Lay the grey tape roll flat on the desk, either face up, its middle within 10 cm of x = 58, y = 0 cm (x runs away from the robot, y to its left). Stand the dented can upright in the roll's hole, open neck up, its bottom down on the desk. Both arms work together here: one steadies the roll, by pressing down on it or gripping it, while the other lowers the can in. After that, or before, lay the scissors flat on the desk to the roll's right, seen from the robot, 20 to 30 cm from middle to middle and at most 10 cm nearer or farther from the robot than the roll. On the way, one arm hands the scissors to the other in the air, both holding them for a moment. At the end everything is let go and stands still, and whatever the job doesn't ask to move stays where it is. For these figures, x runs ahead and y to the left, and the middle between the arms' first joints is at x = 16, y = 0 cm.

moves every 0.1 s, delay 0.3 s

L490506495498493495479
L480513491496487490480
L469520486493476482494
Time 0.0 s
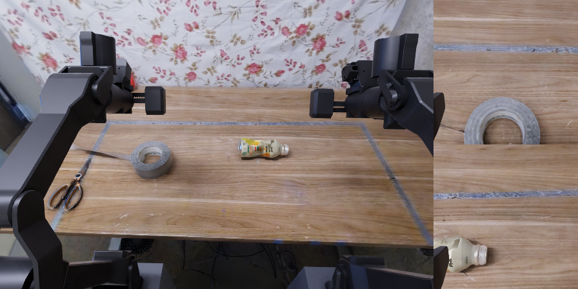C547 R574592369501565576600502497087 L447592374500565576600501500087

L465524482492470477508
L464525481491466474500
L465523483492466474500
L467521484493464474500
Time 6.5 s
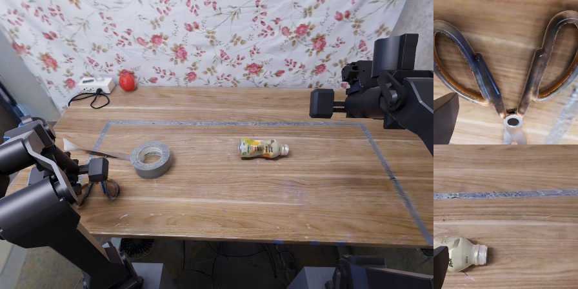C547 R574592369501565576600502497087 L404647350497597524401501483078

L500518505
L499511502
L500508501
L500504501
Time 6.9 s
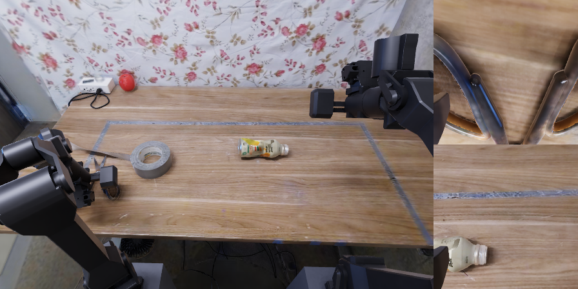C547 R574592369501565576600502497087 L404658352495597525402500480082

L500502500
hold
hold
L500501500500500500460
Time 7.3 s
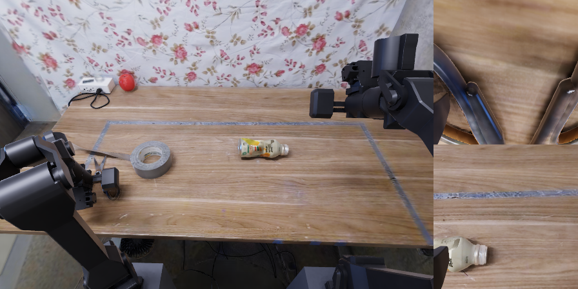C547 R574592369501565576600502497087 L404661353495597525402500480082

L500501500500500500460
L500500500500500500460
L500500500500500500460
L500500500500500500473
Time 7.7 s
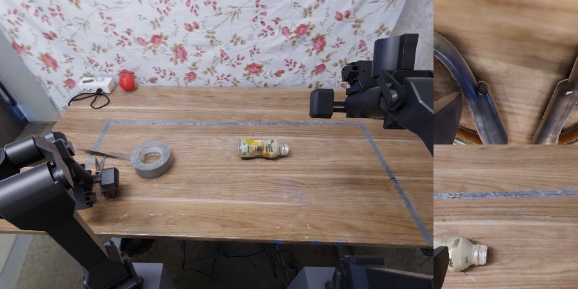C547 R574592369501565576600502497087 L404661353495597525402500480045

L500500500500500500476
L500500500500500500477
L500500500500500500477
hold
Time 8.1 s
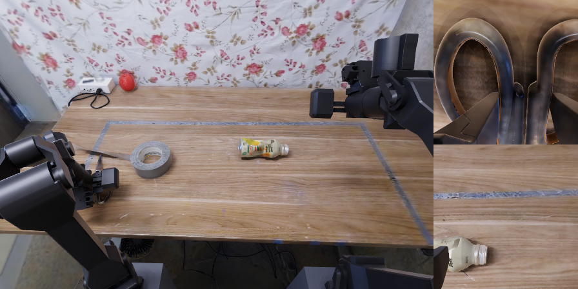C547 R574592369501565576600502497087 L404661353495597525402500480025

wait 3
R500500500500500500462 L501499497
R500500500500500500462 L501497494
R493503498498501505477 L502491490
R485506497496502510500 L503485488
R477508495492505517508 L504470490
R474509494490507521500 L505458494500502500490
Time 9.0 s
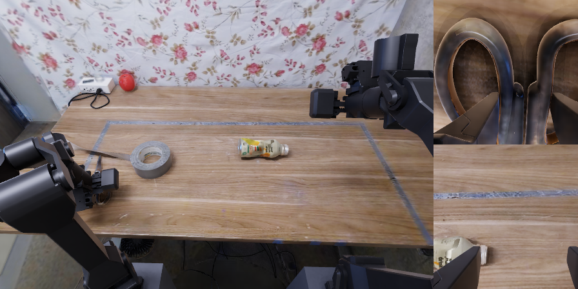C547 R574592369501565576600502497045 L404660351495597525402500480025

R473510493487510523500 L514449499500509500490
R474509494486511523500 L526448502499515500490
R476509494485513522500 L542459505500523500490
R477509494484514521500 L553472506500528500490
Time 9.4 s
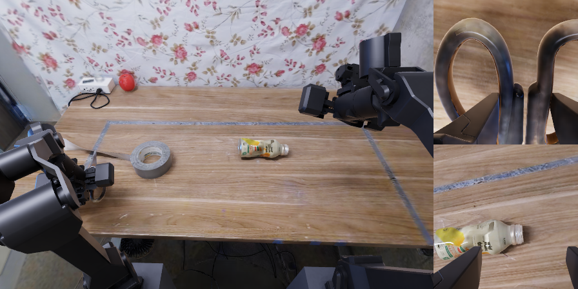C547 R565595367490573568596525487049 L406647348495597524402500482025

R478508494484515520500 L559484506499531500490
R478508494483516519500 L560488506499533500490
R478508494482517517500 L560493505499534500490
R479508495481517516500 L560494506500535500490
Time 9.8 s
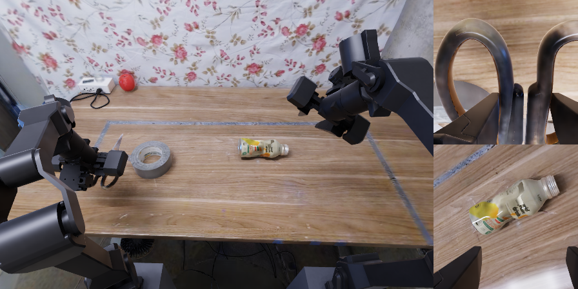C547 R555599364479582554580546462049 L424632350504597524401500516025

R479508495481518515500 L560494506500535500490
R479508495480519514500 L560494506499534500490
R478508495480519512500 L559494505499534500490
R477508495479519511500 L560494505500533500490
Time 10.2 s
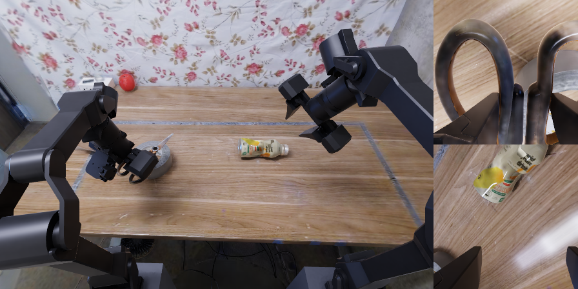C547 R546603361470588536553547429049 L451629353516597518423501564025

R477508496479519509500 L561495505500532500490
R476508496479519508500 L561495506500530500490
R474509498479518506500 L562494506500528499490
R471511499478518505500 L563494506500527499490
